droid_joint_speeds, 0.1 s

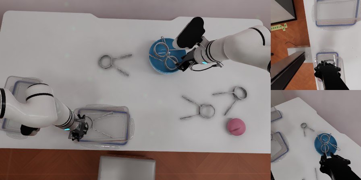R joints 61 79 20 57 105 -40 -207, 458 -190 123, 24 21 -95, 77 -63 5, 26. L joints -58 -86 -8 -90 -76 47 25, 212 154 50, -11 -11 -99, 99 -13 -10, 9. Camera 160 -8 846, 25 -2 -97, 2 -100 3

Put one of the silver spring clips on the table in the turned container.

[0.00, 0.00, 0.00, 0.00, 0.00, 0.00, 0.00, 0.57, 0.00, -0.03, 0.02, 0.01, 0.07, 0.01, -0.06, 0.66]
